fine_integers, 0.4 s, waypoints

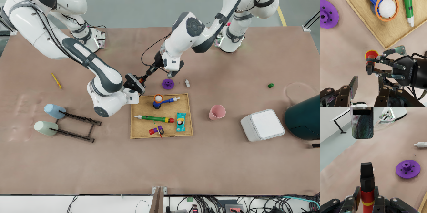R 368 -95 137, -75 41 -52, 64 66 -40, 24. L 370 -41 232, -5 -52 -85, 83 -50 25, 36. Camera 829 28 933, -34 -2 -94, 0 100 -2
36833,-9470,13655,-10015,-18636,-68,2369,37024,-4120,23229,23476,12347,-4108,3615

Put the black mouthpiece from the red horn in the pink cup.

37135,-9530,13860,-10349,-18369,97,3,36875,-4485,21848,23448,12083,-3820,3580
